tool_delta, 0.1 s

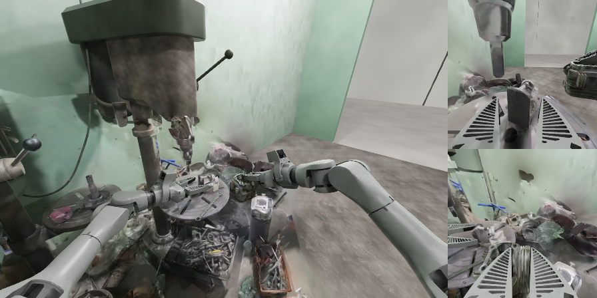R 123 439 671, -47 50 73, 86 6 51, 34. L -110 505 707, 66 24 72, 74 0 -68, 81. Base. Camera 546, 1 42 91, 100 -1 0

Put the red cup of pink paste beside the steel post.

R500500500500500500466 L500500504500500500499 B500500500
